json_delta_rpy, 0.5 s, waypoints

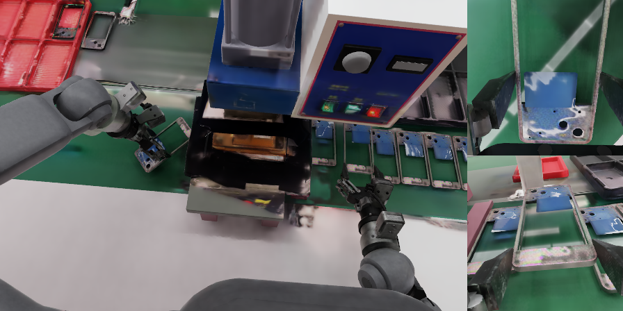R 470 -244 57, 93 1 -36, 1 -100 0, 77. L 485 277 43, 20 -30 -93, -76 -65 5, 76. Camera 91 43 878, 42 4 -91, 10 -100 0

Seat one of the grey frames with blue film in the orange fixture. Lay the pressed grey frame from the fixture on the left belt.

{"right": {"position": {"x": 0.1, "y": 0.4, "z": 0.1}, "rotation": {"roll": -0.2, "pitch": 0.0, "yaw": 0.2}, "grip": 0.72}, "left": {"position": {"x": 5.3, "y": 25.5, "z": -29.4}, "rotation": {"roll": 12.2, "pitch": 6.6, "yaw": 11.2}, "grip": 0.78}}
